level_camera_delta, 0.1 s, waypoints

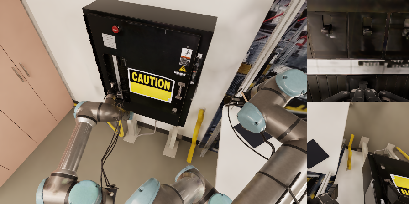R 390 546 465, 4 88 48, -100 0 9, 87. L -318 975 1072, 0 1 100, 1 100 -1, 0. Camera 868, 2 75 66, 100 -3 0

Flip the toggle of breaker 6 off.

L498500501500500500500
